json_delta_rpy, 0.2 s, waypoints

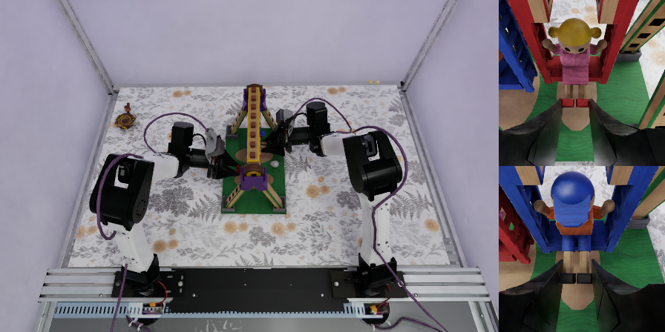R 426 -25 69, 1 99 -16, 100 -1 2, 27. L 332 65 80, -1 -98 -19, -100 1 0, 28. Camera -169 11 944, 51 1 -86, 1 -100 -1

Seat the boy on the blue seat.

{"right": {"position": {"x": 2.1, "y": -4.3, "z": -3.2}, "rotation": {"roll": -2.3, "pitch": 0.5, "yaw": 0.3}, "grip": 0.00}, "left": {"position": {"x": -0.4, "y": 0.2, "z": -1.2}, "rotation": {"roll": 3.3, "pitch": 0.4, "yaw": 0.1}, "grip": 0.00}}
